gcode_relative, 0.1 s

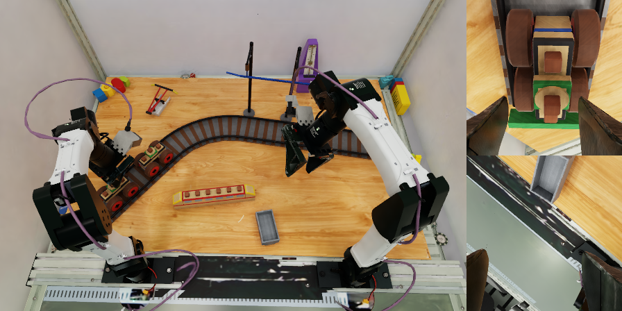R 213 -132 235, -12 51 -85, 38 -77 -52, 73. L 250 405 100, 16 -11 -98, -63 -78 -2, 55. Camera -178 10 953, 51 3 -86, 2 -100 -2

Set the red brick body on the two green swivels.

T1 G91 G1 X0.0 Y0.0 Z0.0 A0.0 B0.0 C0.0 S71.8
T2 G91 G1 X4.3 Y-11.4 Z4.1 A0.2 B0.0 C-1.9 S55.6
